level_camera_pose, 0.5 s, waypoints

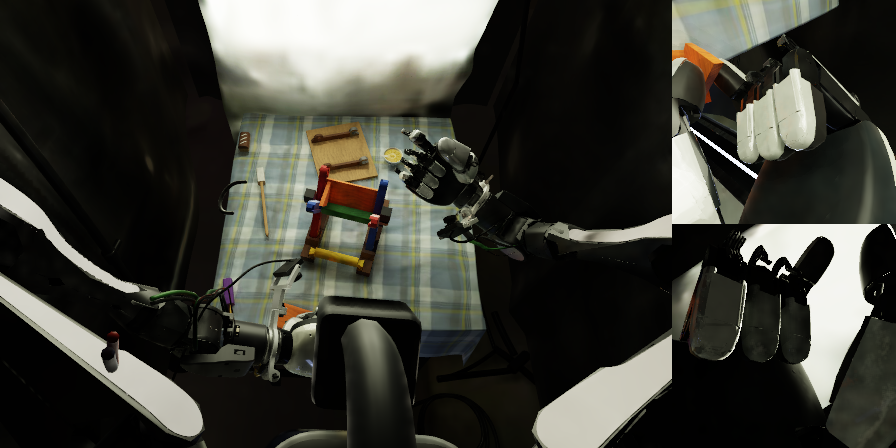R 142 482 420, -9 -96 28, 77 -24 -59, 22, tips 45 96 67, 46 48 72, 24 75 6, 38 73 -9, 50 73 -26. L -12 729 226, 7 97 24, 96 0 -29, 6, tips 39 -88 69, 39 -55 70, 23 -73 11, 38 -73 -4, 48 -73 -18. Camera 755, 1 86 50, 100 -1 0
R535620355491404528577476441022t500500500i500500500m500500500r500500500l500500500 L497682307507597524596500471006t500500500i500500500m500500500r500500500l500500500

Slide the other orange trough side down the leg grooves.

R548622354490405528577474441020 L499674310506598518596499471000
